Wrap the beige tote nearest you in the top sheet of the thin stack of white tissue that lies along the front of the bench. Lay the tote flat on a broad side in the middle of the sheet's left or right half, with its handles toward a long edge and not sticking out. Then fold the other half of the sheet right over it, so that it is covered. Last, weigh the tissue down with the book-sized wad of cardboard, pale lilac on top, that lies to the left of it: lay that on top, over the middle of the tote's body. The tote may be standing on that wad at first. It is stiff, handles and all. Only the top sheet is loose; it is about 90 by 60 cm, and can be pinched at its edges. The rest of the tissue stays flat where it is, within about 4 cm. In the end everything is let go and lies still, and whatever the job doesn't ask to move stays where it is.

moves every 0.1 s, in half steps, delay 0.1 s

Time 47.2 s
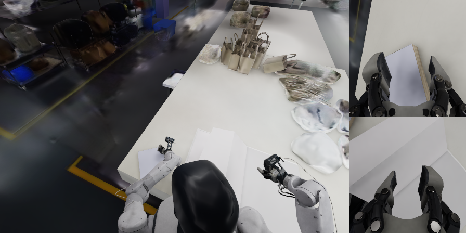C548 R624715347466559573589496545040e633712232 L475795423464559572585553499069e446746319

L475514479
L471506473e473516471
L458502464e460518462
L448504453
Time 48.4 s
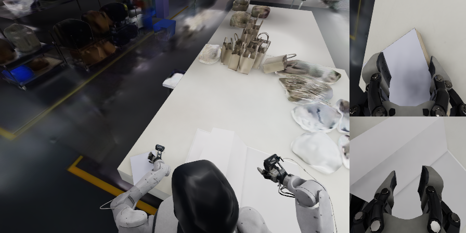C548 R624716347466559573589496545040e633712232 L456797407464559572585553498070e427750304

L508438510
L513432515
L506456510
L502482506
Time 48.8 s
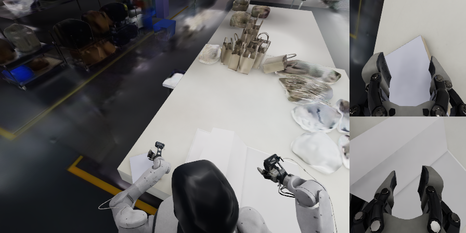C548 R624716347466559573589496545040e633712232 L457787408464560572585553499070e426748305

hold
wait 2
L487498475505496486500
L477498449511492471500
L471500437512492465500
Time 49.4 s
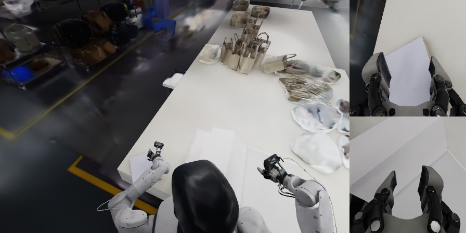C548 R624716347466559573589496545040e633712232 L456785405467560573588547502070e424749302

L475500437512492465500
L471498439514490465500e477518395
L473498439514492465500e488518388
L471502439512492465500
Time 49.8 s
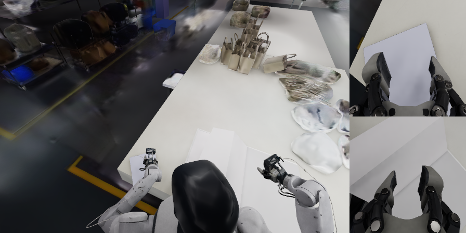C548 R624716347466559573589496545040e633712232 L452785394478559578597523510070e416751283

L469500441512490467500
L469498441512490467500
L471500441510490465500e522502385
L471500443510490467500e534498386
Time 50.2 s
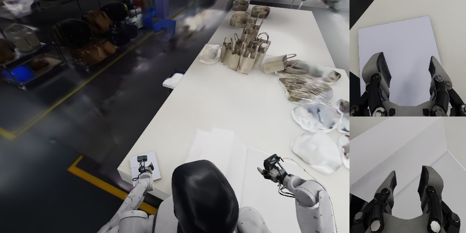C548 R624716347466559573589496545040e633712232 L447784383489556582599497516070e415751262

L469500443512488465500
L469500443512490465500
L469502443512490467500
L467502444512490467500
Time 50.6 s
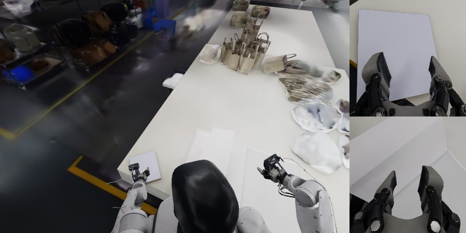C548 R624716347466559573589496545040e633712232 L443783372498549587593470520070e422749242

L469502443510490467500
L467502444510488467500
L469500443512490467500
L469502441512490467505
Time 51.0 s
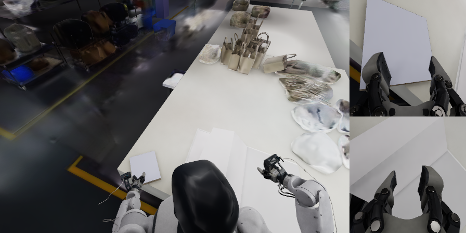C548 R624716347466559573589496545040e633712232 L439782362504540591581446520070e430743227

L467504442510490467505
L467504442510490467500
L467504442510490467500
L467506440510490467500
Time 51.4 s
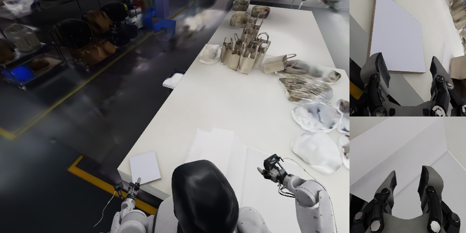C548 R624716347466559573589496545040e633712232 L434781351508530595564425518074e437736217

L467504440510490467500
L467506440510490467500
L469510439510492467500e525480481
L474526451510492467500e520498493
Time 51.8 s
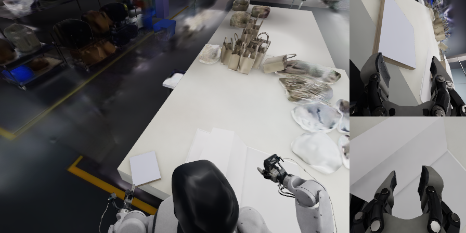C548 R624716347466559573589496545040e633712232 L428781340509518598542410513074e441731212

L478540467510490467500
L489556489508492468493
L496562502509494472493
L500552506507496480495
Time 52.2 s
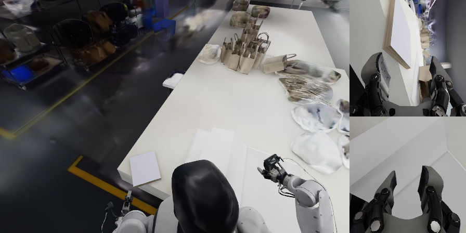C548 R624716347466559573589496545040e633712232 L425789334506508599519402507070e443734213

L500542508505496484492
L500534508505496488493
L502528508503498490500
L502524506502498490500
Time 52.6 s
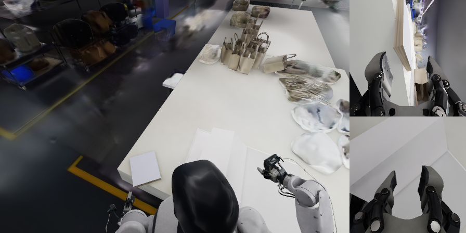C548 R624716347466559573589496545040e633712232 L424796335504504600508400503061e443741218

L502518506502498492500e517520515
L502516504502500494500e519520513
L496512504504498496500
L494512504504498496500
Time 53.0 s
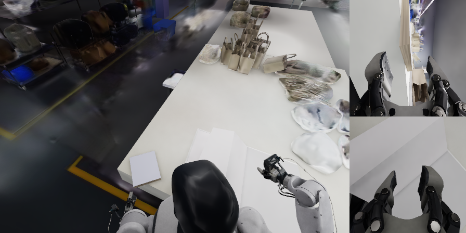C548 R624716347466559573589496545040e633712232 L425800336503502600503400502061e445744221

L498512504502498494500
L502512502
L502506502
Le512506503
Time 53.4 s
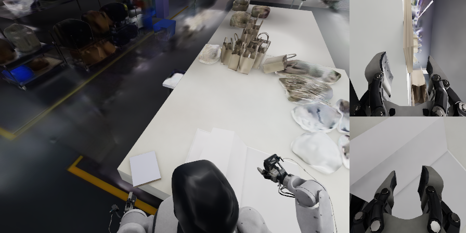C548 R624716347466559573589496545040e633712232 L424802337502501600501400501061e445746223

Le512506501
hold
hold
hold
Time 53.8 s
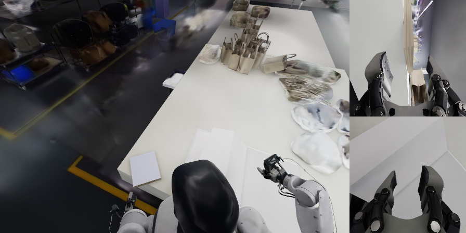C548 R624716347466559573589496545040e633712232 L425802337503501600500400501061e447747223

hold
L509500526500496500494
L516500545500492500494
L521494551504492498500
L516496539502494498500
L510498534500498500495
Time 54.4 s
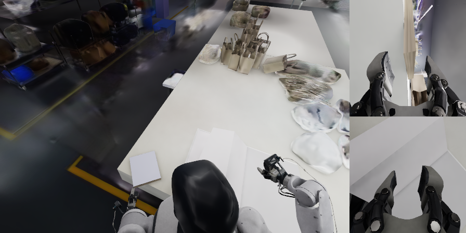C548 R624716347466559573589496545040e633712232 L427803344498501600500400501056e450750226

L503496530502500500495
L501496524e511514517
L501500518e513510513
L499500514
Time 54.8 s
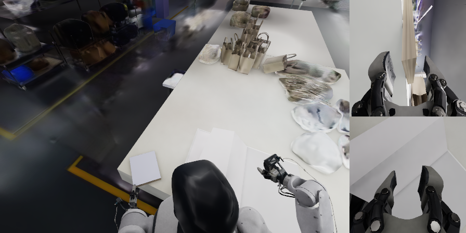C548 R624716347466559573589496545040e633712232 L428802350498500600500400500051e452753229

L499498514
L501500514
L501500514
L501500512
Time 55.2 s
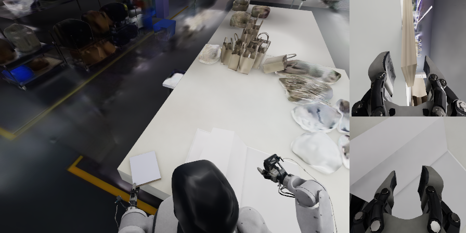C548 R624716347466559573589496545040e633712232 L428802352497500600500400500051e452754231

L500500506500500500460
L502500502500500500460
L502500500500500500463
L502500500500500500477
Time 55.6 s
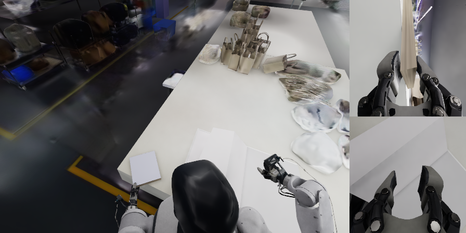C548 R624716347466559573589496545040e633712232 L428802354497500600500400500024e452754232

L502500500500500500477
L502500500500500500477
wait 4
L502470500
L502440500
L498418500
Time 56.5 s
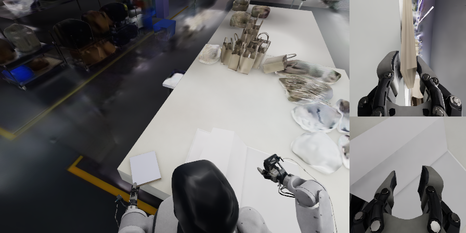C548 R624716347466559573589496545040e633712232 L429800353497502600500400502024e453753230

L492410502
L494440502
L496470502
L494490502
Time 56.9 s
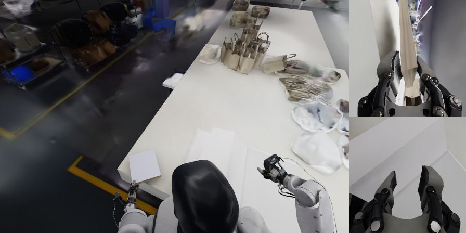C548 R624716347466559573589496545040e633712232 L429789353498502600500400502024e453749225

L494490502
L494490502
L496490502
L498492502
L498494502
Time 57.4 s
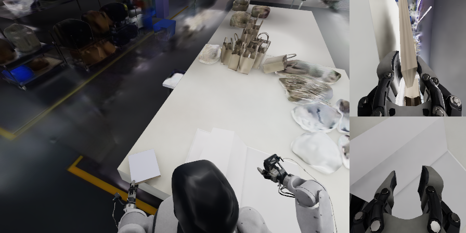C548 R624716347466559573589496545040e633712232 L428788353497501600500400501024e453749225

hold
hold
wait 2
L522484509500508498490
L545468518500518498490
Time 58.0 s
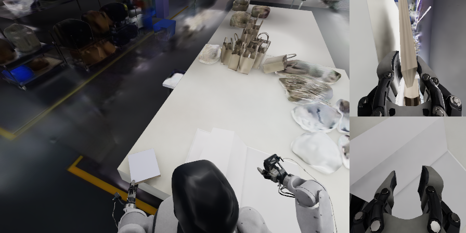C548 R624716347466559573589496545040e633712232 L428787354498500600500400500024e452749225

L573450526500528496490
L586442532500534496490
L594434533502538496490
L594434535502538496490
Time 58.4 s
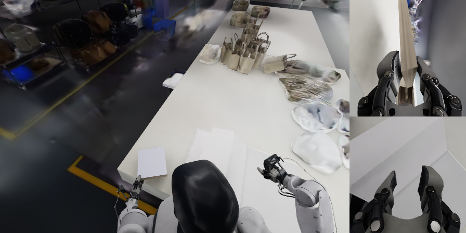C548 R624716347466559573589496545040e633712232 L442777359518500598498400501024e447749226

L594436537502536496490
L596436537504536496490
L586450532504532496490
L573462528502526496490
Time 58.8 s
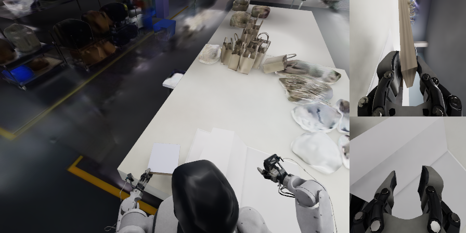C548 R624716347466559573589496545040e633712232 L461765366542498591495400500024e440751232

L565472527500522496490e494524544
L545480516500514498490e501516528
L545484518500514498490
L557488521500520498490
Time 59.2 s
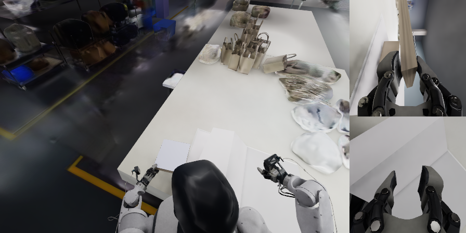C548 R624716347466559573589496545040e633712232 L472759371553497585494400501024e438755239

L571484524502524496490
L547492518500514498490
L547496518498512498490
L559498523498516498490
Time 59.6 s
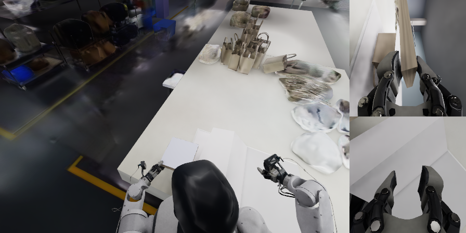C548 R624716347466559573589496545040e633712232 L482757375563496577492400501024e436759248

L573494526500522496490
L549498518500514498490
L547500518500512498490
L559504523498516498490
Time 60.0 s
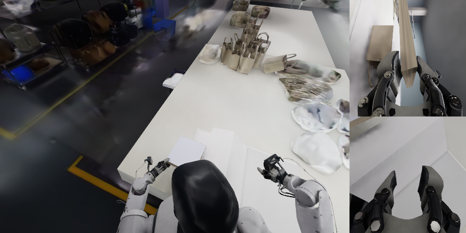C548 R624716347466559573589496545040e633712232 L493755379571495570491400501024e437761258

L573500526500522496490
L549502518500514498490
L547502520500512498490
L559502523498516498490
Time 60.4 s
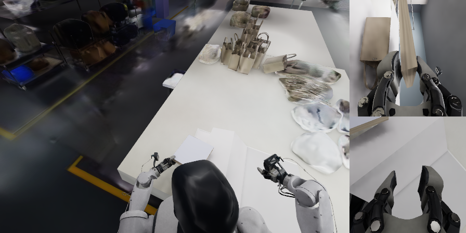C548 R624716347466559573589496545040e633712232 L504755384578493562490400502024e439763268

L575498526498520496490
L549500518500514498490e526504543
L549502518500514498490
L557502525498516498490
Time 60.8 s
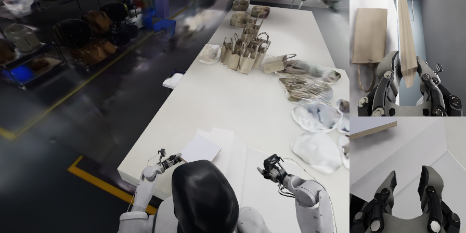C548 R624716347466559573589496545040e633712232 L515755388585492553490401503024e443764278

L572498528500518496490
L549500518500512498490
L549502516498514498490
L561504521498518498490
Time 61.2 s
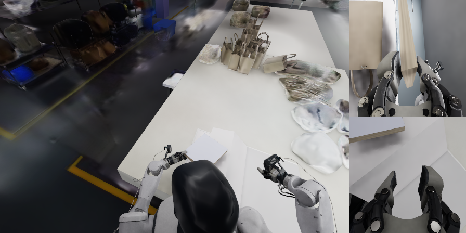C548 R624716347466559573589496545040e633712232 L526755392589491544488401503024e448763289

L575498526500520496490
L549498518498512498490
L547506518498512498490
L557516521498516498490
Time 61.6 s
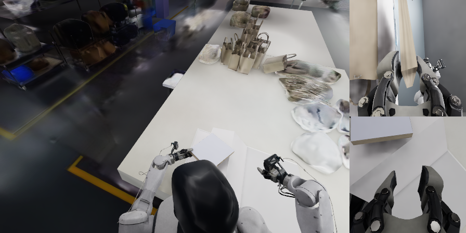C548 R624716347466559573589496545040e633712232 L537755396593490534488401504024e453760300

L565516523498516498490
L545526518498510498490
L526536509498506500490
L518540505496504500490
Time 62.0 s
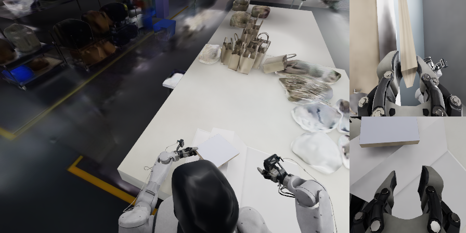C548 R624716347466559573589496545040e633712232 L546759400596488526487401504024e460755310

L516530503
L512522501
L506520500
L504518498498504500490
